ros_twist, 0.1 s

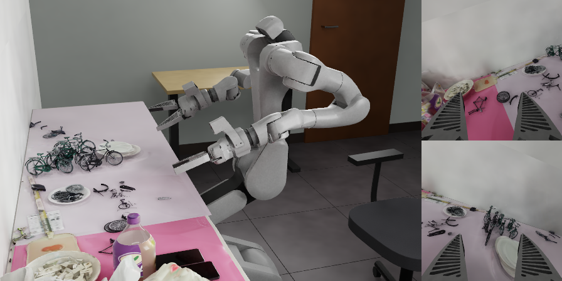R 119 -265 200, 94 -1 -33, 11 -94 33, 119. L 117 255 199, 94 0 -34, -11 -95 -29, 119. Base. Camera 338 1679 816, -21 -92 -34, -97 23 0

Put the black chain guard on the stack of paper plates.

right_twist: {linear: {x: 0.000, y: 0.000, z: 0.000}, angular: {x: 0.00, y: 0.00, z: 0.00}}
right_gripper: {position: 0.119}
left_twist: {linear: {x: 0.000, y: 0.000, z: 0.000}, angular: {x: 0.00, y: 0.00, z: 0.00}}
left_gripper: {position: 0.118}
cmd_vel: {linear: {x: 0.016, y: 0.004}, angular: {z: 0.00}}
